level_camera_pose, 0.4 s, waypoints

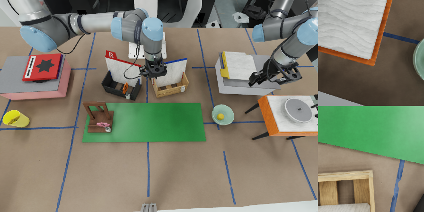R -7 660 478, 0 100 2, -97 0 -22, 31. L 513 613 422, 0 100 0, -97 0 -25, 48. Camera 801, 4 91 42, 100 -4 0
R498665369500600502403500478031 L628653356500600500403500475048

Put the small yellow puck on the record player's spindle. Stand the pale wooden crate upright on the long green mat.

R501667371499600503404500471030 L602674336501600500402501522048
